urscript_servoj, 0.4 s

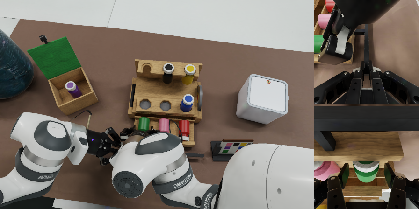R joints 23 23 35 -119 -79 136 -66, 416 97 45, 63 4 -78, -6 100 0, 63. L joints -41 -13 15 -162 -85 141 138, 326 151 41, 5 -74 -67, -100 -6 -1, 11. Camera 181 24 777, 42 4 -91, 13 -99 1
servoj([0.4029, 0.4060, 0.6168, -2.0770, -1.3786, 2.3822, -1.1533]) # right
rq_move(73) # right
servoj([-0.7101, -0.2207, 0.2560, -2.8308, -1.4786, 2.4549, 2.4129]) # left
rq_move(222) # left

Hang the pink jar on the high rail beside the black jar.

servoj([0.3512, 0.1895, 0.6528, -2.2472, -1.2761, 2.4521, -1.1859]) # right
rq_move(71) # right
servoj([-0.7118, -0.2180, 0.2509, -2.8354, -1.4797, 2.4543, 2.4145]) # left
rq_move(255) # left
